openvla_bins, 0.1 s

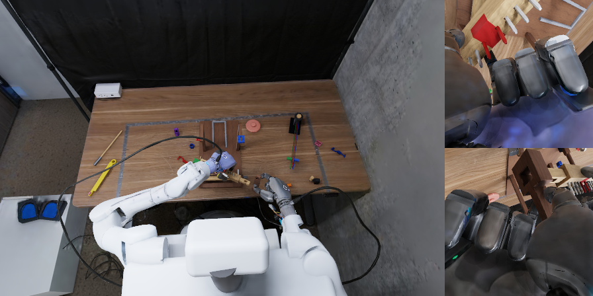R 141 150 1174, -62 4 78, -48 77 -42, 8, tips -55 -157 232, -54 -172 233, -27 -148 136, -6 -149 133, 15 -156 127. L 24 117 1230, -2 48 88, 43 -79 44, 26, tips -53 155 228, -53 190 229, -23 156 128, -4 159 124, 14 165 116. Camera 1304, 0 -48 -87

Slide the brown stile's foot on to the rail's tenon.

127 128 129 128 128 128 0 128 128 128 128 128 128 128 128 128 128 128 128 128 128 128 128 128 128 128 128 128 0 128 128 128 128 128 128 128 128 128 128 128 128 128 128 128
